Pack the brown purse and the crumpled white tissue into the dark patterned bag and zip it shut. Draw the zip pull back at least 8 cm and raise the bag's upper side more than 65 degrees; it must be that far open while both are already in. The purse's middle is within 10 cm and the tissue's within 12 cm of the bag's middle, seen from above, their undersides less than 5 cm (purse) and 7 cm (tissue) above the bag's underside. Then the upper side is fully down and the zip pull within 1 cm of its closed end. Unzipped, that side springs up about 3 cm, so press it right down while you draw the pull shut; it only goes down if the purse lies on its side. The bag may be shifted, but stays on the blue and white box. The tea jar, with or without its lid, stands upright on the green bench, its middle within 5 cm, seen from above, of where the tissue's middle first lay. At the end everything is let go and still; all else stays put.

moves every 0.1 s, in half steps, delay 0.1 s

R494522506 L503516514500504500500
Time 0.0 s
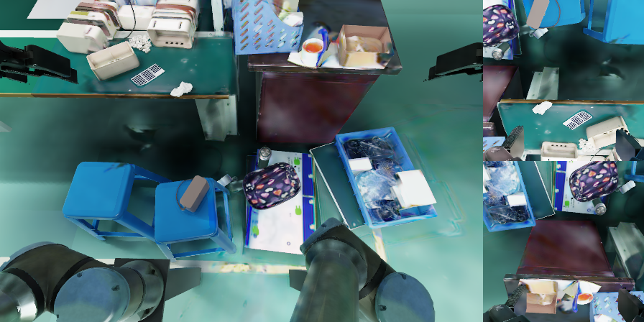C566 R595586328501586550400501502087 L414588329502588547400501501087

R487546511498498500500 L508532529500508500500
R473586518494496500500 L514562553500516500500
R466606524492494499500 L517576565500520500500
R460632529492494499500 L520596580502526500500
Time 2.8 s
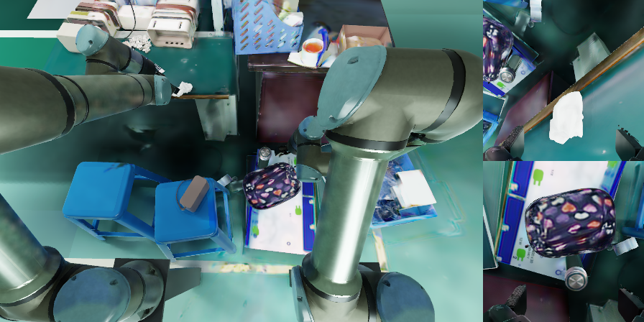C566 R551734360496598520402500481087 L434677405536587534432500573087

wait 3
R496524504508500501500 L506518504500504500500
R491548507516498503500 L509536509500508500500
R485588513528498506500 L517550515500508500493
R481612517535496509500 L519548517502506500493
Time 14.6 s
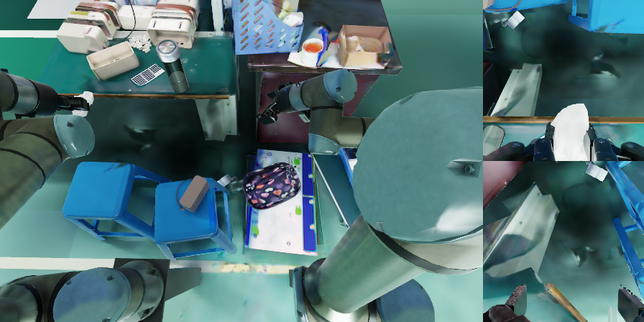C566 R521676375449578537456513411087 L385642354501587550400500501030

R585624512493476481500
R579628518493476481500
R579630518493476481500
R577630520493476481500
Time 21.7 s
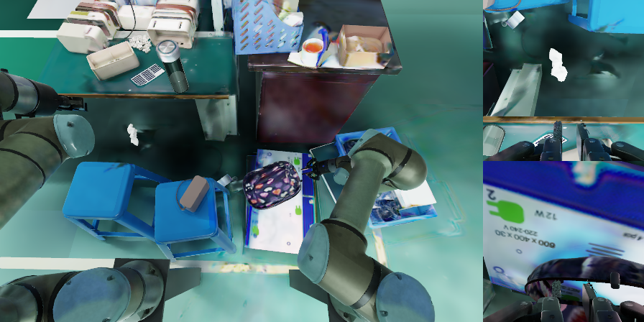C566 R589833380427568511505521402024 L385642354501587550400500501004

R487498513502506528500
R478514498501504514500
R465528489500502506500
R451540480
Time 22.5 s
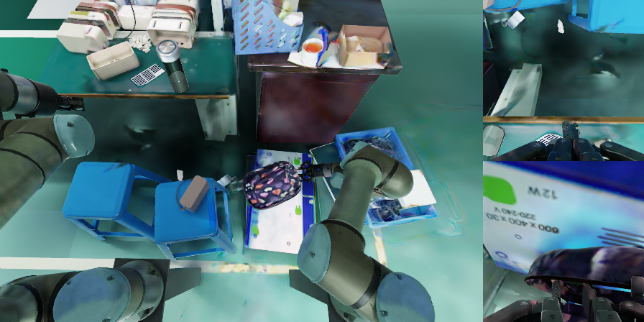C566 R578838378420559513500522402024 L385642354501587550400500501001

R461428489494492494500
R453404486492490493500
R447398484492488493500
R439392481491488491500
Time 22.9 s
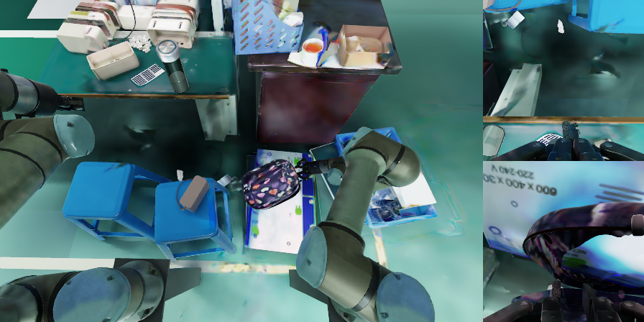C566 R570823376422563506507518402024 L385642354501587550400500501001

R435396479491488491500
R425402478491488491500
R422406476491488491500
R414412476491488491500
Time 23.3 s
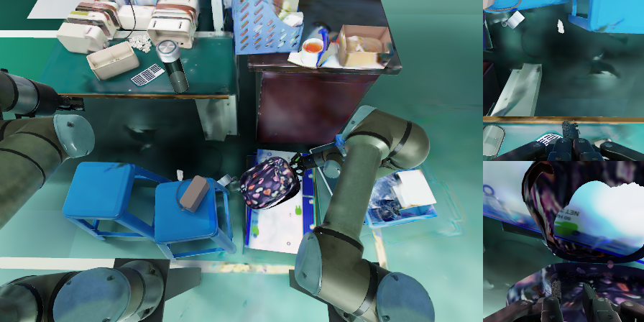C566 R558804372426567497515512402024 L385642354501587550400500501001

R412416473491488491500
R404426471491488491500
R400430469491488489500
R394440468493490489500
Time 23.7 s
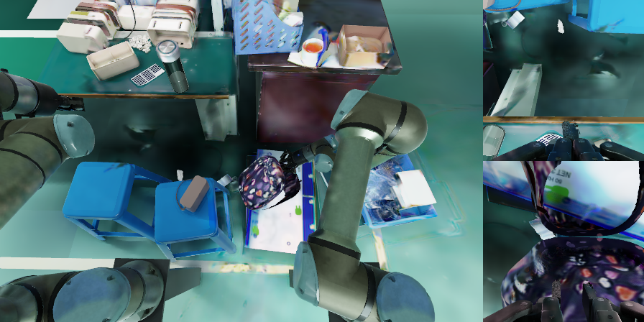C566 R541790367430571487523505403024 L385642354501587550400500501001

R392444468493490491500
R390454466494494494500
R388458466496496494500
R390470466498498494500
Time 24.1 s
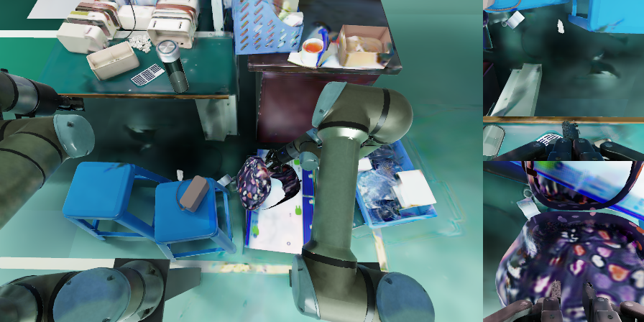C566 R522781361435574482527501404024 L385642354501587550400500501001

R394476468500498494500
R404484471
R410488471500500496500
R429494479
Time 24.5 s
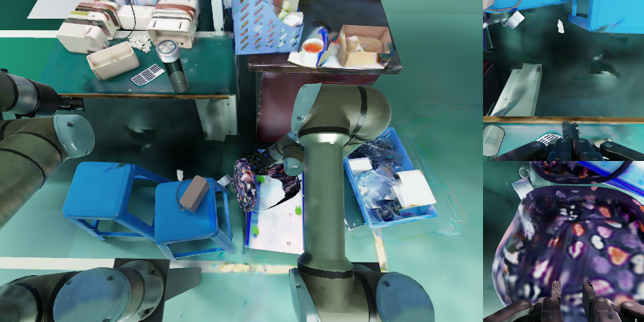C566 R504777356437576482528500404024 L385642354501587550400500501001

R445496482500500496500
R473498490
R486500493
hold
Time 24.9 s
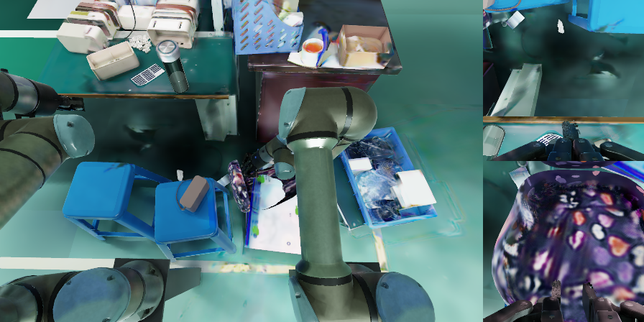C566 R497777354439577482528500404024 L385642354501587550400500501001

hold
R508480503
R518458505
R530422506498506498540
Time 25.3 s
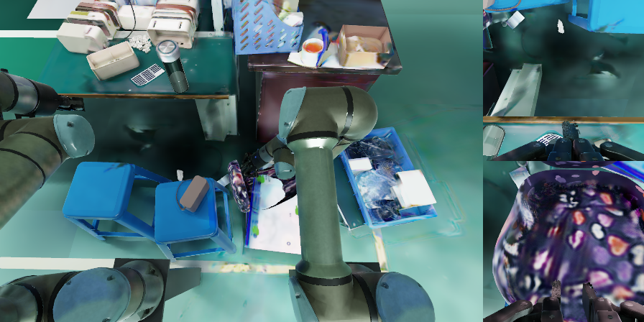C566 R498773354439577482528500404024 L385642354501587550400500501001

R532404506496512498540
R502408494489536491540
R473428482483556487540
R448444470477570482538
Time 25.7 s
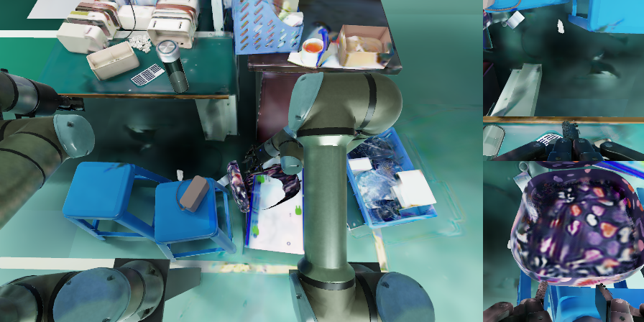C566 R500758354440579489509494401061 L385642354501587550400500501001

R448446470477570482525
R446446470479570482514
R446446470479570482500
R446448470479570482500
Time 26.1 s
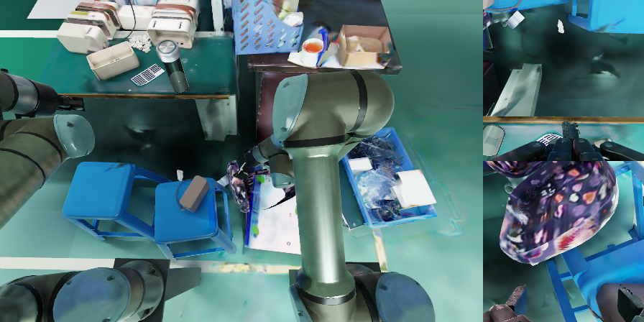C566 R490748348448585504464482408087 L385642354501587550400500501001

R446448470477570482500
R444454468479570482500
R444458468479570482500
R441470463479570482500
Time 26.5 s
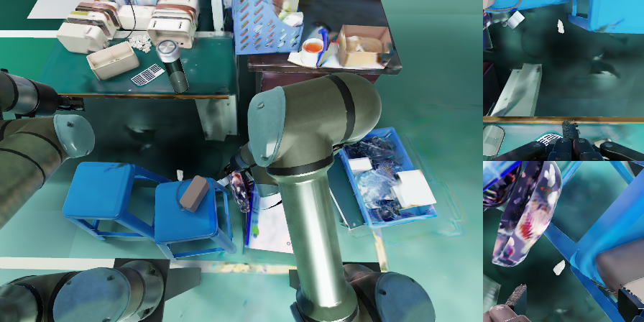C566 R480739343461591512426478436087 L385642354501587550400500501001

R437474461479570482500
R431486461479570482500
R429492459479570482500
R427506456479570482500
